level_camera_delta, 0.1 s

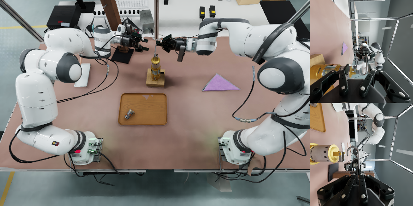R 13 603 639, -99 0 12, 0 -100 -1, 5. L -59 636 654, 96 0 -29, 0 -100 0, 68. Camera 935, -1 94 35, 100 1 0

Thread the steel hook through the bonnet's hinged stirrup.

R502503496499500499495 L500500500500500500501
